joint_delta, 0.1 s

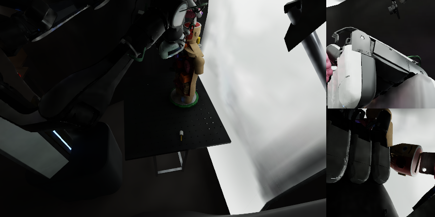R joints 24 -84 91 9 -79 54, 497 29 382, 56 81 19, -17 -11 98, 85, tips 45 137 77, 52 25 83, 28 80 14, 41 79 -2, 54 79 -14. L joints -32 -101 135 131 -77 -17, 593 18 416, 2 -18 -98, 7 -98 18, 46, tips 38 -110 76, 38 -38 78, 23 -73 15, 37 -72 0, 52 -72 -12. Camera 352 -564 630, 14 64 -76, 97 -23 -2

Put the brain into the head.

R500500500500500500499i500500500 L505484532492481516483t500500500i500500500l500500500
